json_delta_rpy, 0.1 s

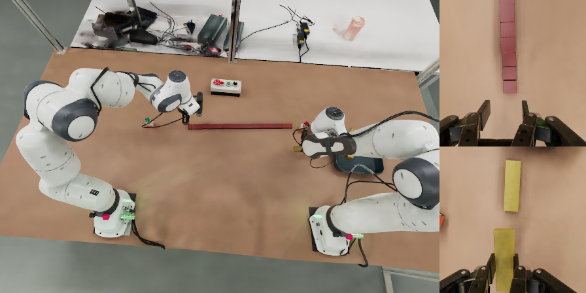R 352 -401 76, -1 0 -100, -99 -15 1, 27. L 460 217 96, 0 0 -100, -100 -9 0, 48. Camera -141 14 1178, 39 1 -92, 8 -100 2

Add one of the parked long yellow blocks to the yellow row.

{"right": {"position": {"x": -0.5, "y": -0.1, "z": -8.0}, "grip": 0.00}}
